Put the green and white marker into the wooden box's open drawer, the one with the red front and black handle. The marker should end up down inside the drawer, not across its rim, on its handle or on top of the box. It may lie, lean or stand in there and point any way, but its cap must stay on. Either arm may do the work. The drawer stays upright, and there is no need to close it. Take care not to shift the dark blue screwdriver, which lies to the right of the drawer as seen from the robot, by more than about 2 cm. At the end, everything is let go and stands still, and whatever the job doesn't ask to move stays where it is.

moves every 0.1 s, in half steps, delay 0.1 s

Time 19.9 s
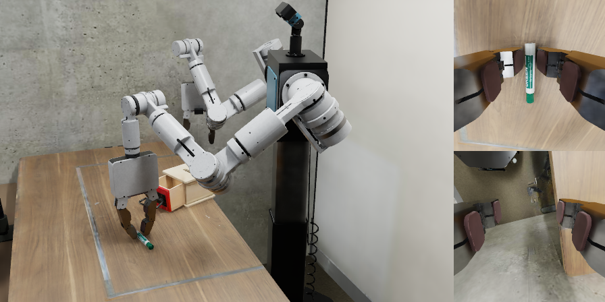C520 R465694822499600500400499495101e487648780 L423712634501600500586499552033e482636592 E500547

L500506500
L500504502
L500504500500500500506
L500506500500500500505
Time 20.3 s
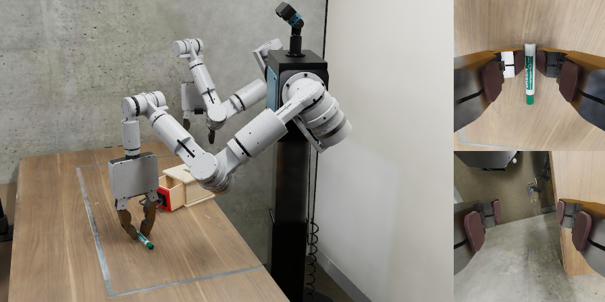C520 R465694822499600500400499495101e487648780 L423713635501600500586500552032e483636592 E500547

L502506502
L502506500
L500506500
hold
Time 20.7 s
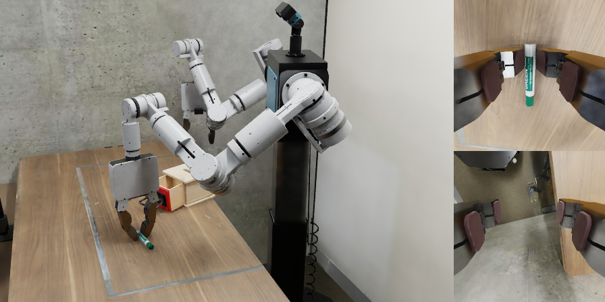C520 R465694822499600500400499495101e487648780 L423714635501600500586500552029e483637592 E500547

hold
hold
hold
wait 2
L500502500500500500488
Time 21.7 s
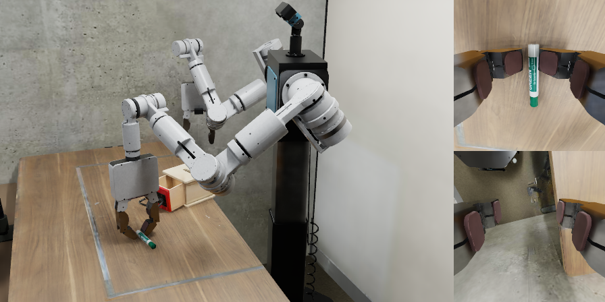C520 R465694822499600500400499495101e487648780 L423714635500600500585500552017e483637592 E500547

hold
hold
hold
hold
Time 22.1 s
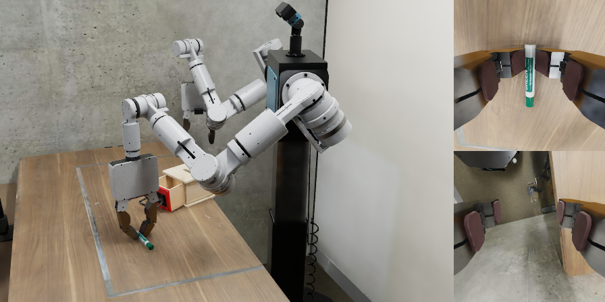C520 R465694822499600500400499495101e487648780 L423714635500600500585500552018e483637592 E500547

hold
hold
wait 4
L500488500
L500476500
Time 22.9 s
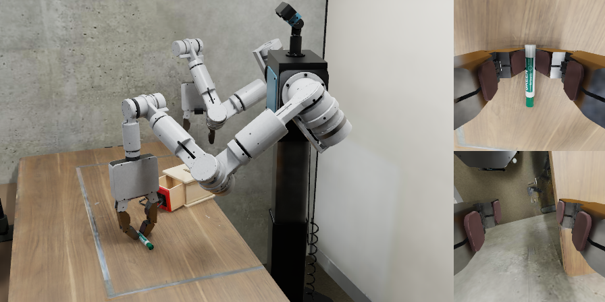C520 R465694822499600500400499495101e487648780 L423714634501600500586500552017e483637592 E500547

L500472500
L498472500
L498472500502500498500
L498484500
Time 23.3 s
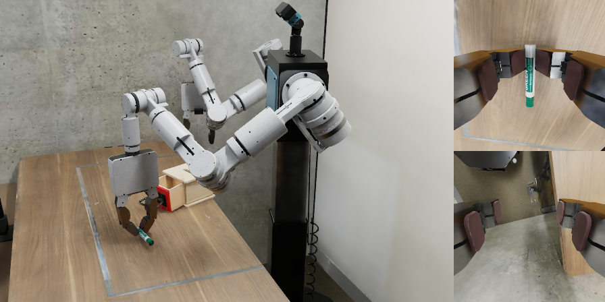C520 R465694822499600500400499495101e487648780 L423710634501600499586500552017e482634592 E500547

L498494500
hold
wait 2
L500490526506506500500e500500504
L504462598526520500500e493494520
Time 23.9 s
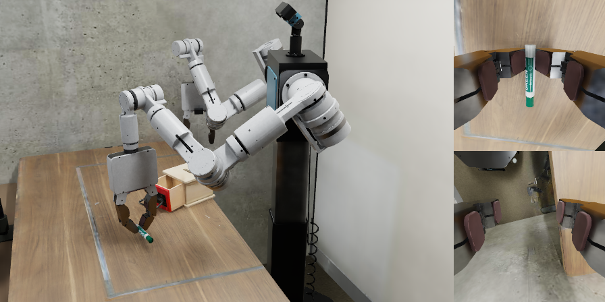C520 R465694822499600500400499495101e487648780 L423708634502600500585498552017e481633592 E500547

L511418683548538501500e488488537
L521366742566550506500e483480551
L539316763575558511500e484476559
L559284746577560515500e484472565
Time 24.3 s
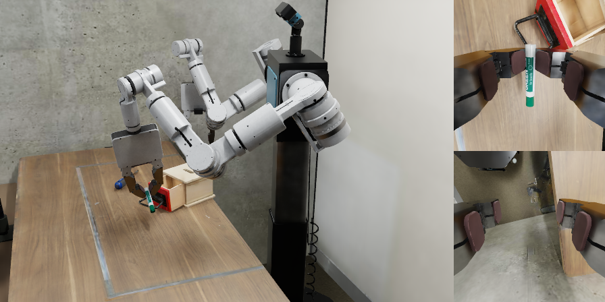C520 R464694821499600500400499495101e487648780 L428685676506592539597486518017e479630600 E500547

L567278705571554519500e488474559
L563308648557542518500e491478548
L543378583535524510500e496486530
L516454527512508503500e499494512
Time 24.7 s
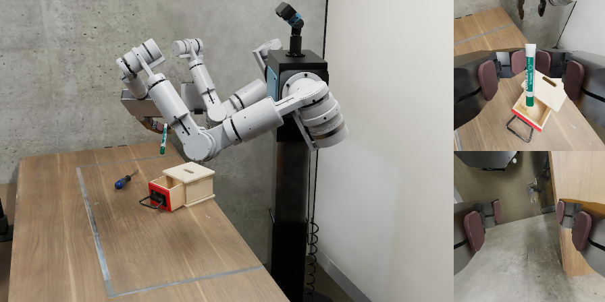C520 R465694821499600500400499495101e487648780 L440643716517565574597500477017e477625611 E500547

L502494504
hold
hold
hold
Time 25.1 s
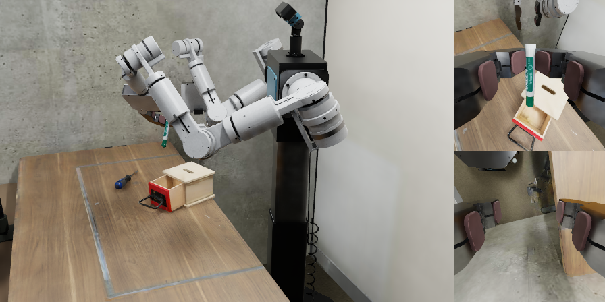C520 R465694822499600500400499495101e487648780 L442639718519563575597501475017e476624613 E500547

L498506498502502500500e502508496
L495522490508504496500e507522490
L491546481512504493500e513540485
L488566473519504489500e519554479
L488580467523506489500e526562475
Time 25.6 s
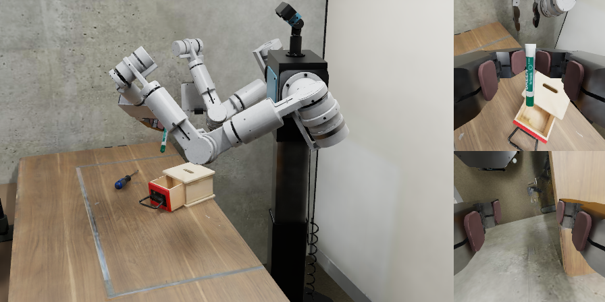C520 R465694822499600500400499495101e487648780 L440646716523557579596501472017e478630611 E500547

L488590461527504490500e530564474
L492594459529500490500e536568472
L496596460527496490500e538566472
L500590462525494491500e538558474
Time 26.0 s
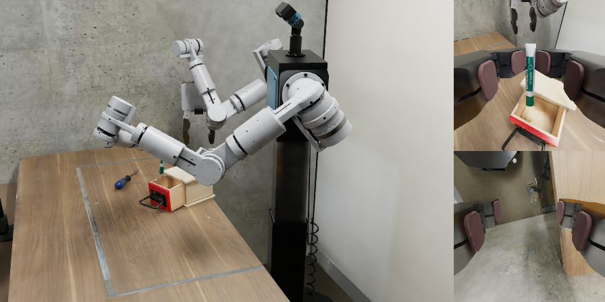C520 R465694822499600500400499495101e487648780 L438664708528538588595501470017e485643605 E500547

L502578464522494493500e535548478
L504560472516494497500e527536484
L503534484510494499500e519524491
L502514494e508510498
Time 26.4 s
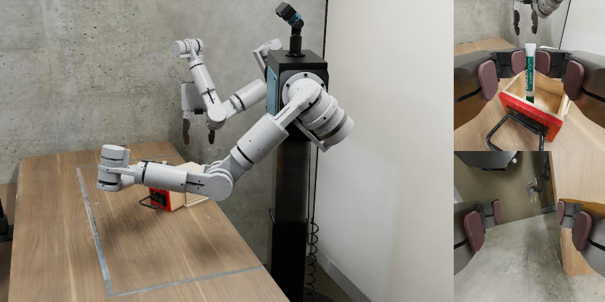C520 R465694822499600500400499495101e487648780 L438679701525523594597503474017e491653601 E500547

hold
hold
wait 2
L500504500
L500508500
